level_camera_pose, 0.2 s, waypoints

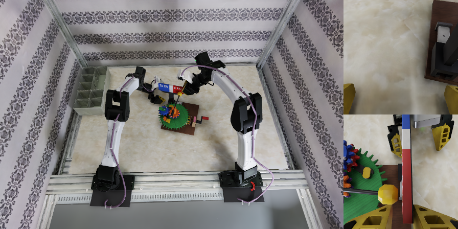R 59 795 609, -61 79 12, 22 2 98, 18. L -55 931 681, 86 51 0, 0 0 -100, 89. Camera 957, -1 87 50, 100 1 0
R515699402439579512522502598018 L486733420586551500500500400089

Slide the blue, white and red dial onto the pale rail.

R514698403438577514522500598016 L489733420586550499499500400090
